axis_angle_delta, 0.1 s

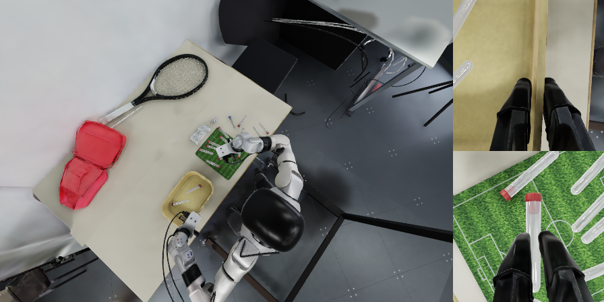R 273 -116 59, 22 44 -87, 89 -46 -1, 10. L 210 190 50, 12 -54 -83, -99 -8 -9, 5. Camera 162 23 880, 15 -19 -97, -79 -61 0

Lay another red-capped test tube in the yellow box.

right position: 0.3 1.1 1.0; rotation: -0.16 0.38 0.91 1.4; gripper: 0.0
left position: 0.0 0.0 0.0; rotation: -0.46 0.02 0.89 0.1; gripper: 0.0
